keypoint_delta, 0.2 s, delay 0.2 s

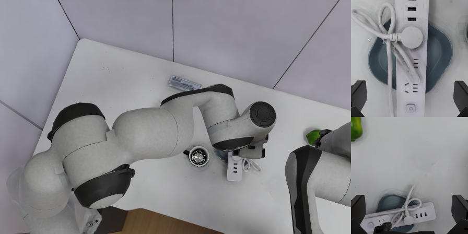R 376 1050 162, -1 100 0, -30 0 -95, 85. L 212 1235 260, 0 100 1, -100 0 9, 85. Camera 1388, -1 96 27, 100 1 0

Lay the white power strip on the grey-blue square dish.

L499504500495501498504501498
